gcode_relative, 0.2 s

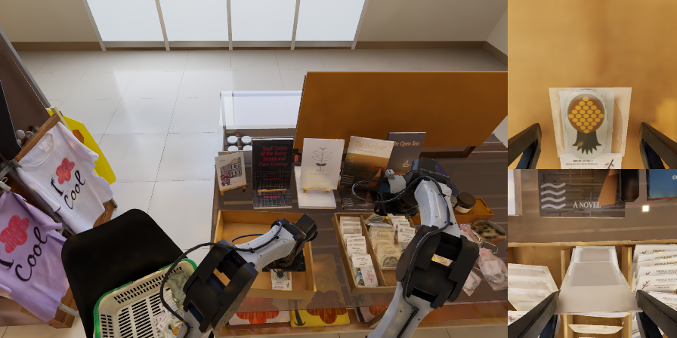R 425 -415 129, 31 3 -95, -2 -100 -4, 60. L 290 -62 26, 9 -1 -100, -4 -100 0, 81. Camera -51 53 876, 67 -4 -74, -4 -100 2

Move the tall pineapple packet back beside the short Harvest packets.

T1 G91 G1 X2.3 Y0.1 Z-7.9 A0.0 B0.0 C0.0 S53.2
T2 G91 G1 X0.0 Y0.0 Z0.0 A0.0 B0.0 C0.0 S82.2
